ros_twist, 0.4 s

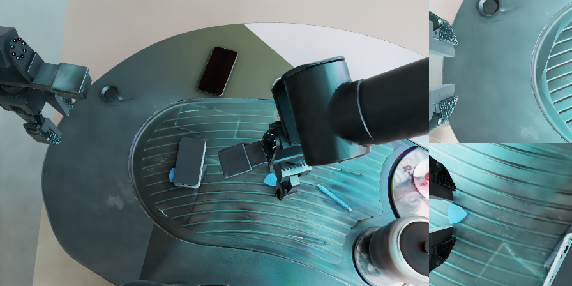R 351 -153 13, 0 0 -100, 98 19 0, 37. L 478 287 95, 0 -1 -100, -97 23 -1, 39. Camera 156 -5 706, 38 -3 -92, -8 -100 0

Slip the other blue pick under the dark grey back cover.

right_twist: {linear: {x: 0.001, y: 0.000, z: -0.003}, angular: {x: 0.00, y: 0.00, z: 0.00}}
right_gripper: {position: 0.036}
left_twist: {linear: {x: 0.000, y: 0.000, z: 0.000}, angular: {x: 0.00, y: 0.00, z: 0.00}}
left_gripper: {position: 0.040}
